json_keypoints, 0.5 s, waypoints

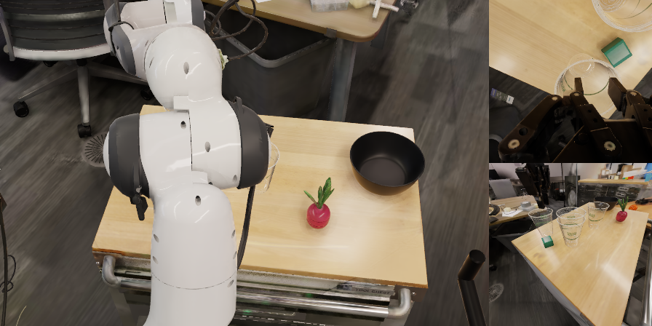R 672 156 141, 2 -1 -100, -47 88 -2, 36. Camera -281 -107 1033, 65 8 -75, 12 -99 0
{"arm": {"points": [669.0, 157.5, 261.1, 684.7, 131.6, 141.6, 658.3, 181.3, 140.6]}}

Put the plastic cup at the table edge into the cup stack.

{"arm": {"points": [690.6, 164.0, 255.9, 703.9, 138.3, 136.1, 677.5, 188.3, 135.8]}}
